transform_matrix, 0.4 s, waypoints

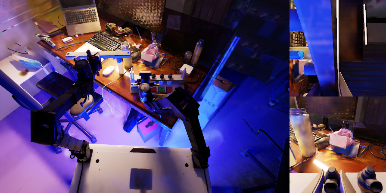R 471 -2 110, 100 4 -7, 4 -100 -1, 28. L 460 249 286, 99 -10 -1, 1 1 100, 17. Camera -177 -36 839, 56 3 -83, 5 -100 -1
right matrix: 0.066 0.036 0.997 0.471 -0.010 -0.999 0.037 -0.002 0.998 -0.013 -0.066 0.110; gripper: 0.028
left matrix: 0.103 0.006 0.995 0.460 0.995 0.009 -0.103 0.249 -0.010 1.000 -0.005 0.286; gripper: 0.017

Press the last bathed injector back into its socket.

right matrix: 0.069 0.040 0.997 0.470 -0.005 -0.999 0.041 -0.002 0.998 -0.008 -0.069 0.113; gripper: 0.043
left matrix: 0.103 0.007 0.995 0.460 0.995 0.009 -0.103 0.249 -0.010 1.000 -0.006 0.285; gripper: 0.000
